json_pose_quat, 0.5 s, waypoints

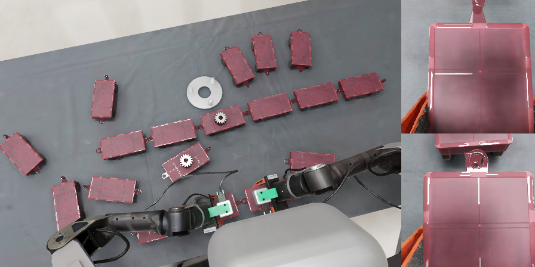R 208 -122 57, 0 50 -86, 100 -3 -1, 75. L 206 31 30, 0 -50 -87, -100 0 0, 75. Camera 214 82 923, 28 -8 -96, -26 -97 0
{"right": {"position": [0.208, -0.122, 0.057], "rotation": [0.186, -0.693, -0.672, -0.183], "gripper": 0.075}, "left": {"position": [0.206, 0.031, 0.030], "rotation": [0.184, 0.684, -0.682, 0.182], "gripper": 0.075}}

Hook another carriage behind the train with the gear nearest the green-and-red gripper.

{"right": {"position": [0.208, -0.123, 0.052], "rotation": [0.184, -0.689, -0.676, -0.184], "gripper": 0.062}, "left": {"rotation": [0.183, 0.684, -0.682, 0.182], "gripper": 0.061}}
